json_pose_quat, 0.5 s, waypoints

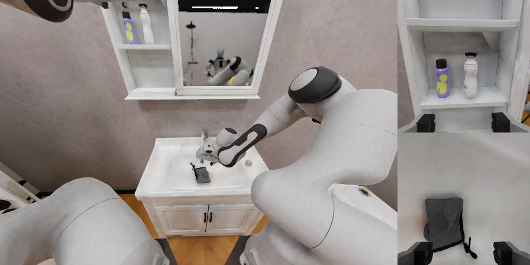R 447 -46 11, 4 42 -91, -10 90 41, 59. L 461 281 745, 97 -5 -26, -5 -100 1, 55. Camera -98 25 612, 83 -3 -55, -3 -100 0
{"right": {"position": [0.447, -0.046, 0.011], "rotation": [0.028, -0.047, 0.976, 0.213], "gripper": 0.059}, "left": {"position": [0.461, 0.281, 0.745], "rotation": [0.019, 0.792, -0.019, 0.609], "gripper": 0.055}}

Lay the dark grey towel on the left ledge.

{"right": {"position": [0.471, -0.077, -0.044], "rotation": [0.035, -0.058, 0.972, 0.227], "gripper": 0.060}, "left": {"position": [0.460, 0.280, 0.745], "rotation": [0.018, 0.793, -0.020, 0.608], "gripper": 0.056}}
